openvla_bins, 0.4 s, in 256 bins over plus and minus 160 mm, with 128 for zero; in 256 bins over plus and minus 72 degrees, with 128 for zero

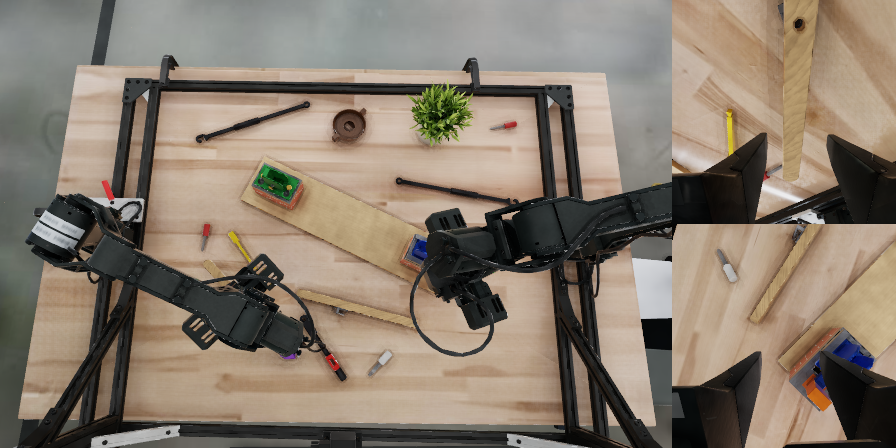R 182 95 747, -28 40 87, -32 -90 31, 41. L -199 132 837, -28 -1 96, -72 66 -20, 41. Camera 913, 0 -23 -97

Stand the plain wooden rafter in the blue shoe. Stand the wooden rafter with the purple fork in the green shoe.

65 162 175 138 127 169 134 128 128 128 128 128 128 133
